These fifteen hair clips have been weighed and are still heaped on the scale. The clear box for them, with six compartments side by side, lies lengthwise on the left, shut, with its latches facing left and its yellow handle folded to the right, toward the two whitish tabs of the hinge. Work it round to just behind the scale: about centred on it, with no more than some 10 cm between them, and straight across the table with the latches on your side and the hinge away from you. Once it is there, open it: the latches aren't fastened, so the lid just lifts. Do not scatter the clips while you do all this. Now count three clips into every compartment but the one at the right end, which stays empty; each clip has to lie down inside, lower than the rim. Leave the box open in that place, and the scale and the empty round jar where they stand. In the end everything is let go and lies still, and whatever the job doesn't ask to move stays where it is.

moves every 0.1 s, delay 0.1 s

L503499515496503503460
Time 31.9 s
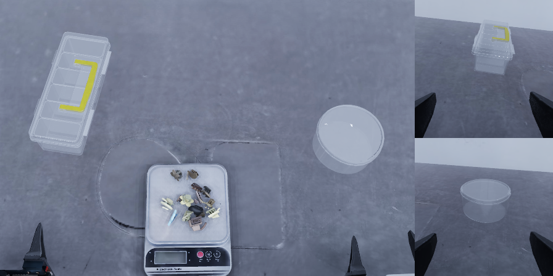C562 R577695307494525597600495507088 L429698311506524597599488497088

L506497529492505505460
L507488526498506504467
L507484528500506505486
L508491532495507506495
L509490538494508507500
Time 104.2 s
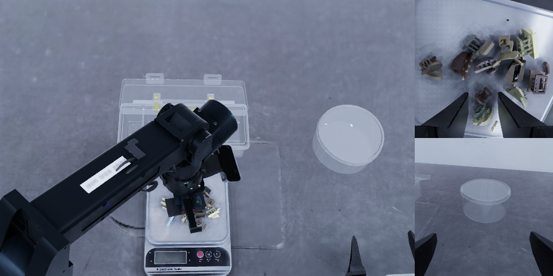C562 R577695307494525597600495507088 L494712329499600499525500403026

L500498499
L500498499
L501498499
L501498499
L501498499
L500498499
L500498499
L500497500
L500497500
L501497500
L501497500
L501497500500500499495
L501498500500500499495
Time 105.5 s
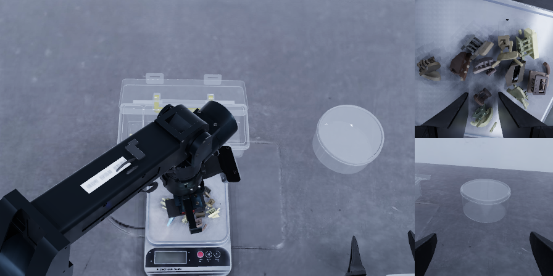C562 R577695307494525597600495507088 L494712329499600499526499403024

L501498500500499499492
L501497500500499499492
L501497500500500499492
L501498500500500499493
L500498501501500499493
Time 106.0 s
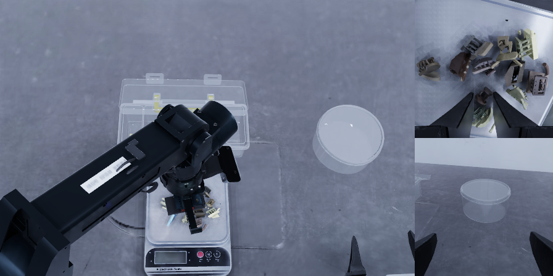C562 R577695307494525597600495507088 L494712329499600499526499403017

L500497501501500499495
L500497500500500500495
L500489500500500500506
L500480500
L499471499
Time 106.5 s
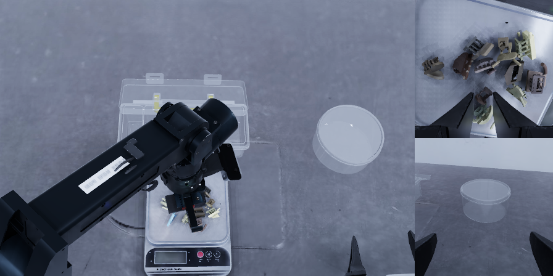C562 R577695307494525597600495507088 L494709329500600500526500403016

L498465498
L498478497
L497495496
L498502497
hold
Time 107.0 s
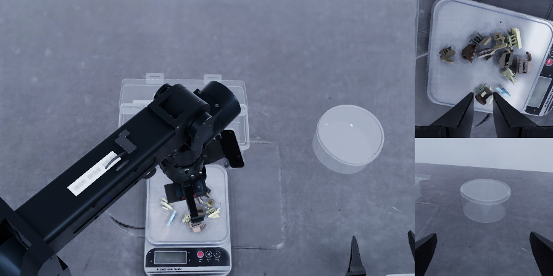C562 R577695307494525597600495507088 L494699329500600500526500403016

hold
hold
hold
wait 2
L502500512504502501500
L504500525509504501500
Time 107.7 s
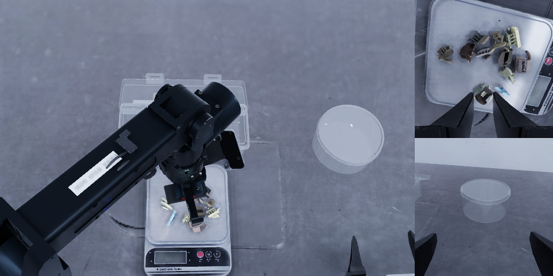C562 R577695307494525597600495507088 L495700330499600501525501403016

L504500533513506502500
L504500536514507502500
L504499538514507502500
L504500538514507502500
L504499538514507502500
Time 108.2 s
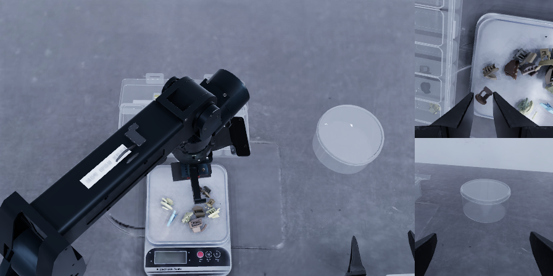C562 R577695307494525597600495507088 L497700345497598520515520403016

L505499538514507501500
L505499538514507501500
L506499538514506502500
L505507533511505502500
L503515526508504501500
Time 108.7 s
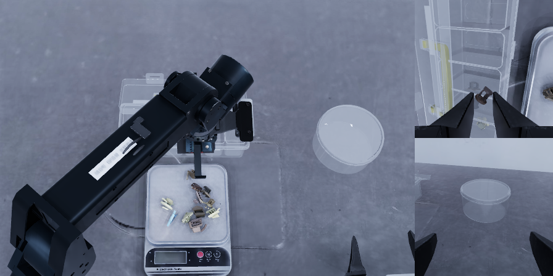C562 R577695307494525597600495507088 L500702361498592538505538408016

L500511516505502500500
L500511511503501500500
L501513509
L500515509
L499511507
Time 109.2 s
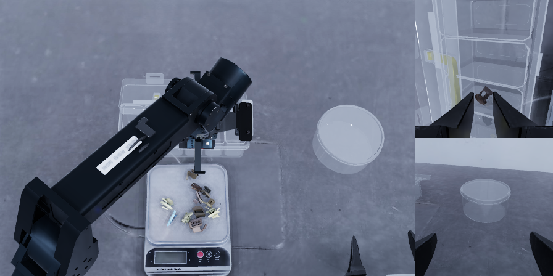C562 R577695307494525597600495507088 L500709365498591541502541409016

L499507506
L500507506
L499508505
L499508505
L500508506
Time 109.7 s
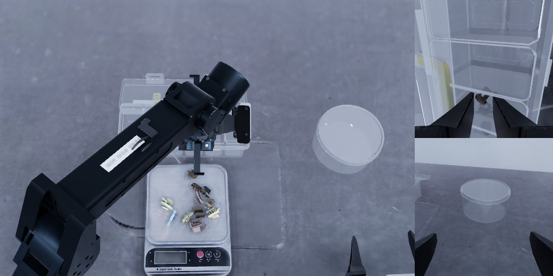C562 R577695307494525597600495507088 L500712366498591541502541409016

L500508506
L499506505
L499503504
L499501503
L499501503
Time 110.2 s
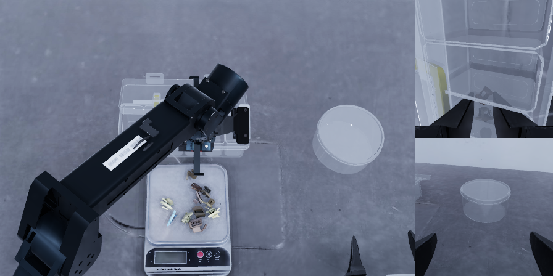C562 R577695307494525597600495507088 L500714367498591541502541409016

L499500503
L499500503
L499500503
L499500503
L499500503
L499500503
L500500502
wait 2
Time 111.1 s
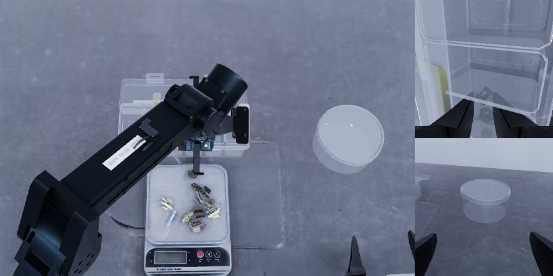C562 R577695307494525597600495507088 L500714367499591542502542409016

L500500501501500500514
L500500501501500500506
L500499500
L499498499
L500483495
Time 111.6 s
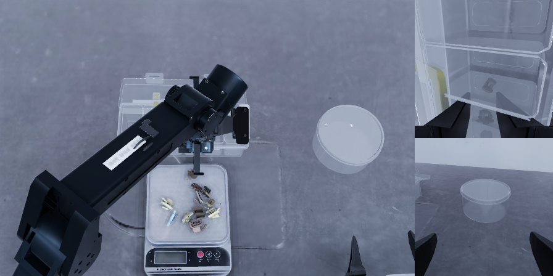C562 R577695307494525597600495507088 L500715368499591542503542409022

L501468491
L502458487499502500500
L502458485498504500500
L499476481495511502500
L498491478492517503500
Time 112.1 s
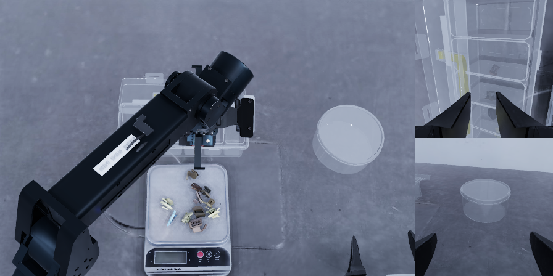C562 R577695307494525597600495507088 L500701363500591540497540409022

L500497479491520504500
L499497480491521504500
L499496479491521503500
L499495479492521503500
L499497479492521503500
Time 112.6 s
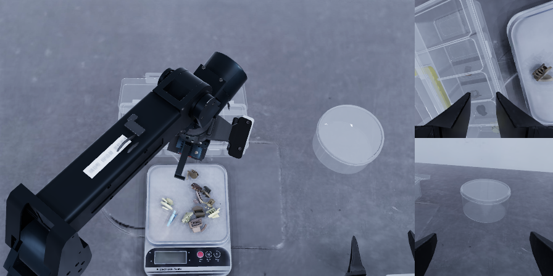C562 R577695307494525597600495507088 L500701355505596526466526410022

L498498478491521503500
L499497479491520503500
L499496482492517502500
L499497485494514502500
L499501489495509502500
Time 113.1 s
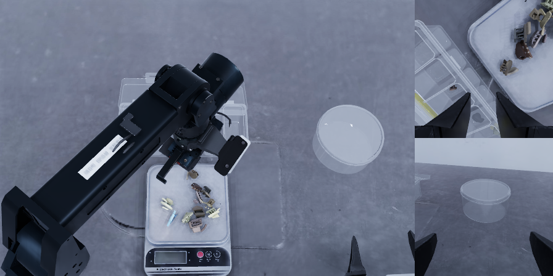C562 R577695307494525597600495507088 L500699349507599515443516420022

L499501491496508501500
L500500489495508501500
L500500488495509501500
L500499487494510502500
L500500489495509502500
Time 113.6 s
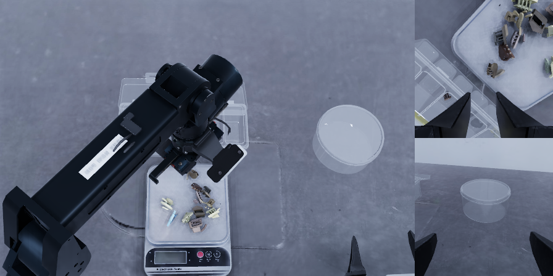C562 R577695307494525597600495507088 L500700345506599509432510428022

L500500491496505501500
L500500494498502500500
L500500495
L501499496
L501497496
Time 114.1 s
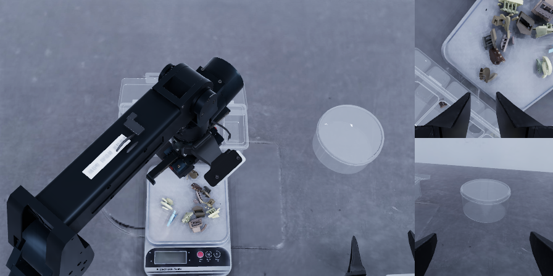C562 R577695307494525597600495507088 L500701344504600506429507430022

L501496496
L501496497
L501496497
L501496496
L501496496
L501496496
L501496496
L501496496
L501502496498500500513
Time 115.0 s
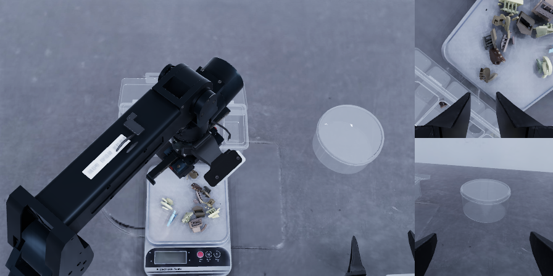C562 R577695307494525597600495507088 L500701344504600506429507430022

L501508496498500500513
L501513496498500500507
L501514496
L502508497
L502504497
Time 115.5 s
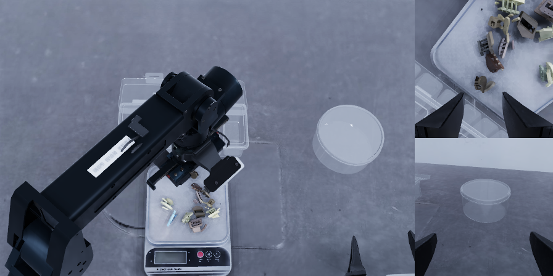C562 R577695307494525597600495507088 L499707343503600504429505430034

L502503497499499499500
L502504497
L502505497
L502507497
L501507496
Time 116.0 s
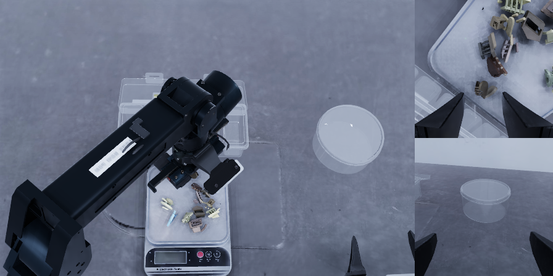C562 R577695307494525597600495507088 L499710344503600505429506430034

L501504496
L502500497
L502498497
L502498497
L501498497
L501498496
L501498496
L501498496
L501498496
L501498497
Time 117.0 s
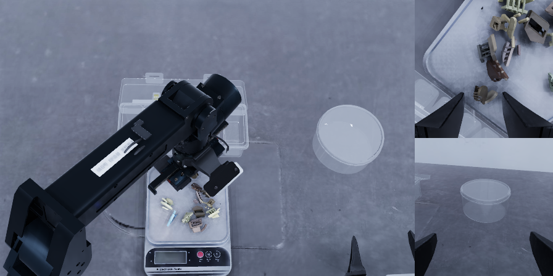C562 R577695307494525597600495507088 L499711343503600504429505430034

L501498497
L501498498
L500498498
L500498498
L500498498
L500498498
L500499498
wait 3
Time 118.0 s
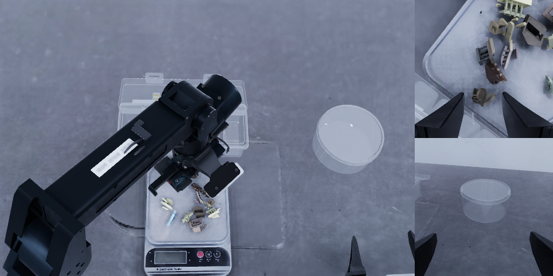C562 R577695307494525597600495507088 L500711343504600503429505430034

hold
L500499500500500500495
L500499500500500500495
L500499500500500500492
L500499500500500500492
L501499500500500500492
L501499501501500499492
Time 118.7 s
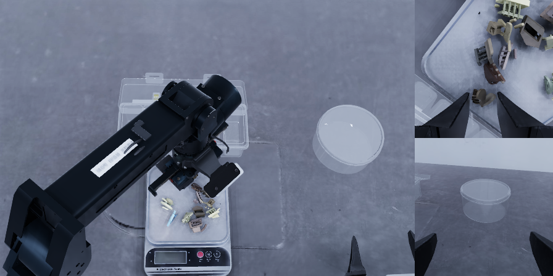C562 R577695307494525597600495507088 L500711342504600503429505430022

L501500501501500499492
L501500501501500500492
L500500501500500500495
L500500501500500500495
L500492501501500500506
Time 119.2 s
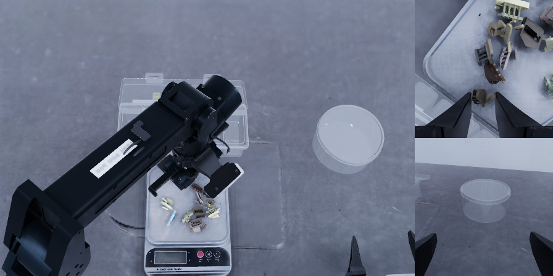C562 R577695307494525597600495507088 L500711342504600504429505430021

L500484501
L499474501
L499469500501500499500
L498483499
L498498498
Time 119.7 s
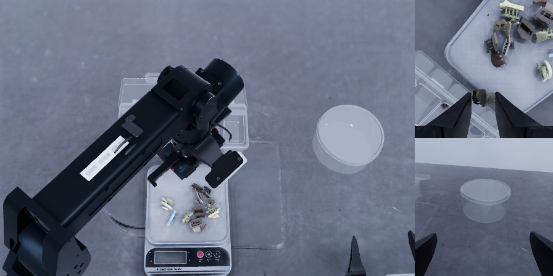C562 R577695307494525597600495507088 L500700343506600506429509430021

L498504500
L499504501
L499503501
L499503501
L499504501
L499503501
L500503501
L500503501
L500503501
L499503501
L500504501
L503504508502493499500
L506504515505486497500
L508504520508482495500
